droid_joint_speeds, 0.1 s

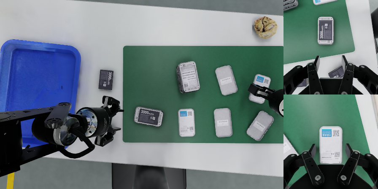R joints 27 -31 29 49 -86 23 -17, 352 -395 20, 33 -9 -94, -26 -97 0, 75. L joints -65 23 24 -92 -45 23 14, 230 108 91, -5 -36 -93, -99 14 0, 57. Camera 307 31 695, 1 1 -100, 4 -100 -1

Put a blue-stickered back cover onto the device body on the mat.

[0.00, 0.00, 0.00, 0.00, 0.00, 0.00, 0.00, 0.15, 0.00, 0.00, 0.00, 0.00, 0.00, 0.00, 0.00, 0.36]
